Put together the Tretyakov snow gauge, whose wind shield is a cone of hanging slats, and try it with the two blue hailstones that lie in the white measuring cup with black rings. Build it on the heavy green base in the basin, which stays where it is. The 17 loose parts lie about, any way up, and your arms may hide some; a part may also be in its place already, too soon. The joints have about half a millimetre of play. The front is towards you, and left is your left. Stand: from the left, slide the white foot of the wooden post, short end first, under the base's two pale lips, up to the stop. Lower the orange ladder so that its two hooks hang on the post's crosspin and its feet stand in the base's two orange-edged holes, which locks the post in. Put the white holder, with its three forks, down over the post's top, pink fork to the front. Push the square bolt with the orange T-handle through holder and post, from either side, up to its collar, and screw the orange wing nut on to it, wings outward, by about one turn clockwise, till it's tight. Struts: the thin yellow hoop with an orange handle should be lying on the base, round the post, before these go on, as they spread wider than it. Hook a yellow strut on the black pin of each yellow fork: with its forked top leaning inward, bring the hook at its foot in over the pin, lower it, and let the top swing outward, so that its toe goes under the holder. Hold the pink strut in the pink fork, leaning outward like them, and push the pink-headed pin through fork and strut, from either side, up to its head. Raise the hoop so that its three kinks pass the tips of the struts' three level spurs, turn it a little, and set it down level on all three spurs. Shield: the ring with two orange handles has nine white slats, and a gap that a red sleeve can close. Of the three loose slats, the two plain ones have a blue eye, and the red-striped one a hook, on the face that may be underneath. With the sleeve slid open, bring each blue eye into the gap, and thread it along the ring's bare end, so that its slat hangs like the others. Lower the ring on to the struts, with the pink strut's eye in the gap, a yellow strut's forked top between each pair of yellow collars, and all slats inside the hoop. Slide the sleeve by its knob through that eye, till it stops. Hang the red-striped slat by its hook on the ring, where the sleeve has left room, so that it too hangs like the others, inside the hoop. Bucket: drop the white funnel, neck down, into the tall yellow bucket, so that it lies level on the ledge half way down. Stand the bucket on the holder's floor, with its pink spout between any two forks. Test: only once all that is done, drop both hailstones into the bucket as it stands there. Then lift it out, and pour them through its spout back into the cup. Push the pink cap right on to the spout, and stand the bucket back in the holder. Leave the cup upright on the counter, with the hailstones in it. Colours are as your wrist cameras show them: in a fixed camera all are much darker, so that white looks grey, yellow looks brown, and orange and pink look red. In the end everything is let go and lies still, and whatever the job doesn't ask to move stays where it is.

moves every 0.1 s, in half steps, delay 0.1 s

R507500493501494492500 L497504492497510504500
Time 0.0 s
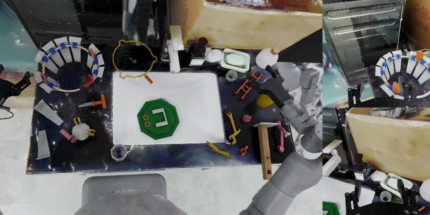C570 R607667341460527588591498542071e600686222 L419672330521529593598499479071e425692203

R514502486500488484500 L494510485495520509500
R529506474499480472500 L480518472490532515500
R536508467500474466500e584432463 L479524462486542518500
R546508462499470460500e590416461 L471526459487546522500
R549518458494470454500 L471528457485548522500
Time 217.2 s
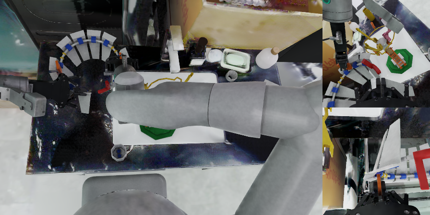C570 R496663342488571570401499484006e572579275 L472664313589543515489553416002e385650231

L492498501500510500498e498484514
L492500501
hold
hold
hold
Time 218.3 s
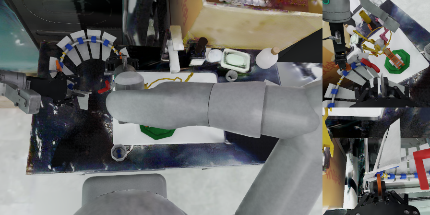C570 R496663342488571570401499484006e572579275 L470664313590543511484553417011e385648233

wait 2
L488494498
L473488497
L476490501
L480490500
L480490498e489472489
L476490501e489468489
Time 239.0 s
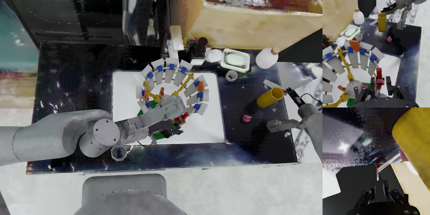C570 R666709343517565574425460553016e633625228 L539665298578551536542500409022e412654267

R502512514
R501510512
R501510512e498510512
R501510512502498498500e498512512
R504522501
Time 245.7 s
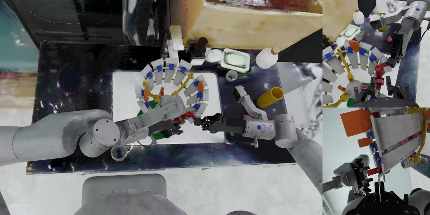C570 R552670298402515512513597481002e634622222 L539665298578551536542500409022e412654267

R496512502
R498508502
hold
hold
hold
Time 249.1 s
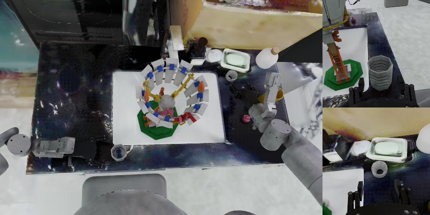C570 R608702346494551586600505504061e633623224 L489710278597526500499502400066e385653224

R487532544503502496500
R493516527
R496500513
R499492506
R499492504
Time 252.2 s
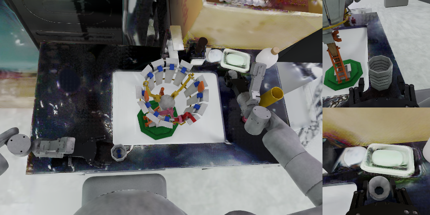C570 R607712360498549587600500502043e631638237 L489710278597526500499502400066e385653224

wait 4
R500478500
R500454500
R520424496504504500490
R537408487504510498490
R563404472502518498490
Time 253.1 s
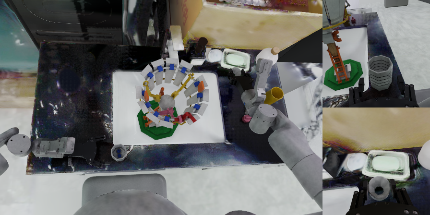C570 R609702359500549587600501500043e632633233 L489710278597526500499502400066e385653224

R576404460502520498490
R588416447502524498490
R591426438504528498490
R588444431502530498490
R585458425500530498490
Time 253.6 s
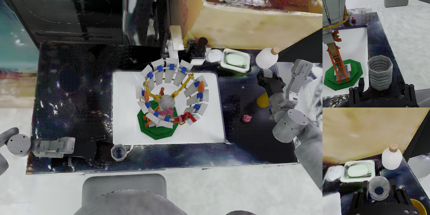C570 R629682347519548586598501479043e633618219 L489710278597526500499502400066e385653224

R565490436500524498490
R546516450500518500490e492468485
R521536471498508500490e499486504
R508544487
R500530496
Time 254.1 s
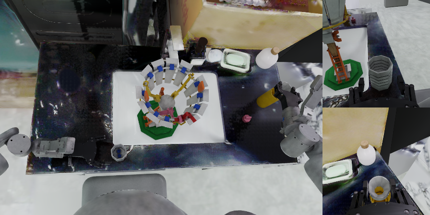C570 R641681335532547582593500463043e632609212 L489710278597526500499502400066e385653224

R498514498
R500504500
R500504500
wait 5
R502504498
R502506498
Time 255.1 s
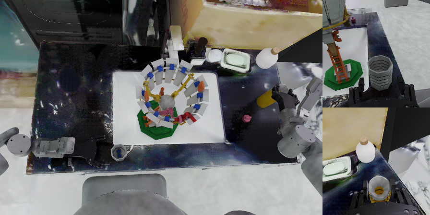C570 R641684335532547582593500463043e632610214 L489710278597526500499502400066e385653224

R500512498
R498514498
R500516498
R500516500
R498516500
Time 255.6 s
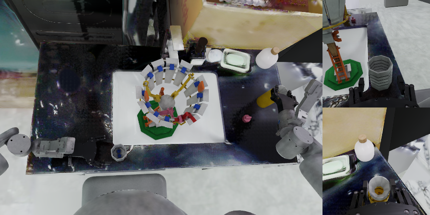C570 R641687335533547582593500463043e632611214 L489710278597526500499502400066e385653224

R498516500
R498516500
R498516500
R498510500
R500504500
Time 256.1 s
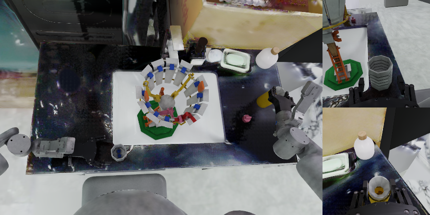C570 R641690335532547582593500463043e633613216 L489710278597526500499502400066e385653224

R500502500
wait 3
R498500498502500502514
R498500500502500502510
R498502498500498500508
hold
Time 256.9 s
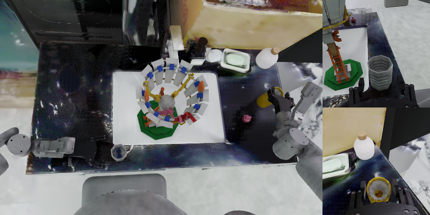C570 R641691335532547582593501463052e633613216 L489710278597526500499502400066e385653224

hold
hold
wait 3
R494492487
R488482471
R491478459494490501516
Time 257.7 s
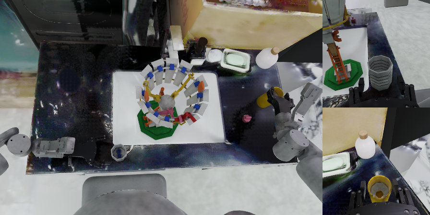C570 R640690333531547583593501464052e632611214 L489710278597526500499502400066e385653224

R494476454490480499516
R512482468484466498511
R520494483478454499500
R535492492479452497500
R533494494479452497500
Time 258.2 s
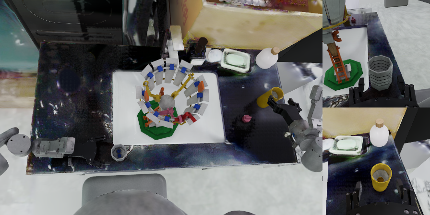C570 R638687326504559581600499495068e629601208 L489710278597526500499502400066e385653224

R532498494480458498500
R524500499482462500500
R512514515490478499500
R502526532498492500500
R491522521
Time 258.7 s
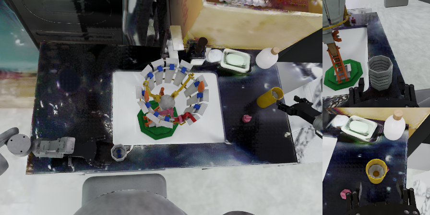C570 R644688326481570569596499527068e630604212 L489710278597526500499502400066e385653224

R495508509
hold
hold
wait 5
R495512511 L516504500500492500500
R493520521 L528508501498484500500
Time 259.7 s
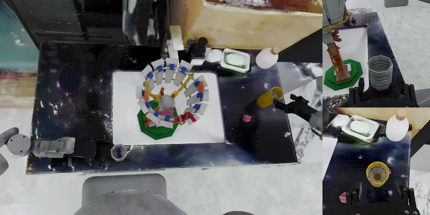C570 R643690328480569569596499529068e631608215 L489710278597526501501502400066e385653224

R492520519498500500500 L527506493498488498500
R496516517 L521504493498492498500
R498512514 L520504498498492500500
R496512513 L518504498500494500500
R497510510 L516502496500494498500
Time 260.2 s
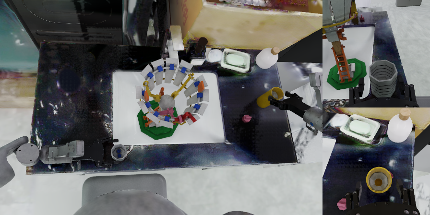C570 R641694332480570568596500529068e633612218 L495711279596526511511501401066e385654222

R499506506 L510500497
R501506506 L510502497500498500500
R501508508 L512502499500496500500
R497510510500498500500 L516502496498494500500
R499506508 L510502497
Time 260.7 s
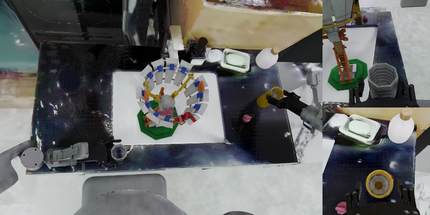C570 R641696334479570568596500529068e633614219 L498712279595526516516501401066e386655222

R498502502500500500460 L503500496500500500460
R500500500500500500460 L500500498500500500460
R500500500500500500460 L500500498500500500460
R502500500500500500460 L502498500500500500460
R502500500500500500460 L502498500500500500460
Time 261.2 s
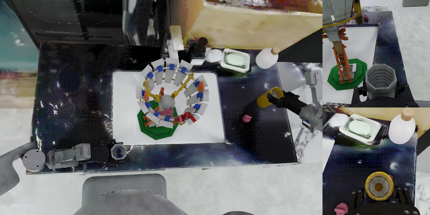C570 R640697335479570568595500530050e633615220 L499712279595526517517500401050e386655222

R500500500500500500460 L500498498500500498460
hold
hold
hold
hold
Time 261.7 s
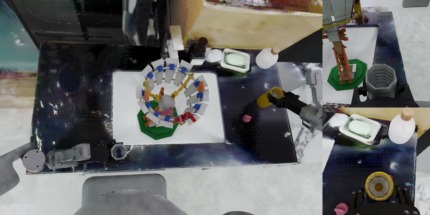C570 R640697335479570568595500530050e633615220 L499712278595526517517500401050e386655222

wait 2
R500478500
R500454500
R492422487502498500490
R480404470502496502490
R461398459501490506490
R444400455501484508490
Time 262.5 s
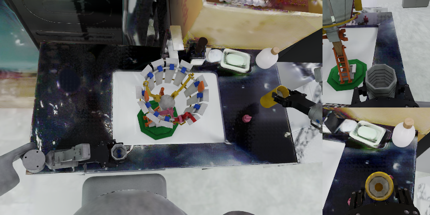C570 R636683330475570566595503532050e631607214 L499712278595525517517500401050e386655222

R432404456501482510490
R426408459501482510490
R419412464501478508490
R413416466503476508490e491502461
R410420471503476508490e498518466
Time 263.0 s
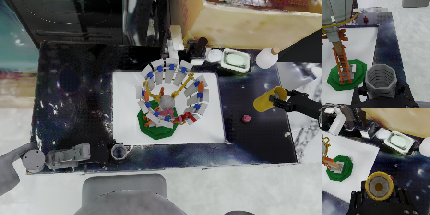C570 R616661319458568559587511549050e626597204 L499712278595525517517500401050e386655222

R403416478505474509490
R399420480505472505490
R399430480502472504490
R393438483504470503490e520542516
R389444485504468503490e528556531
